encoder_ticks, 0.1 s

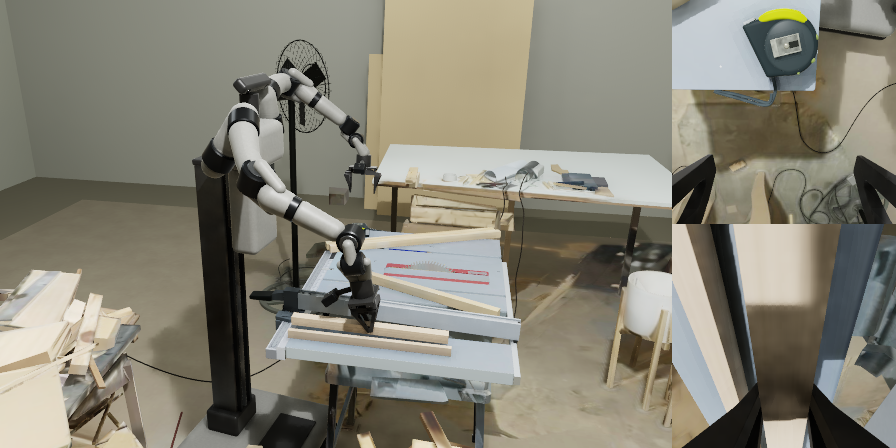R joints -52 46 -60 -65 -103 -52 -3, 487 -328 37, 21 2 -98, -13 99 -1, 26. L joints -96 95 -115 -92 11 -13 -54, 208 453 154, 3 -17 -99, -99 -15 0, 89. Camera 886 -1646 819, -33 88 -34, 94 35 0
1454,2569,1362,1306,879,1458,2019,26,955,3127,735,1000,2174,1897,1431,89

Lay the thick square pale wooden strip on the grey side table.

1464,2560,1369,1317,866,1471,2030,0,955,3127,735,1000,2174,1897,1431,90
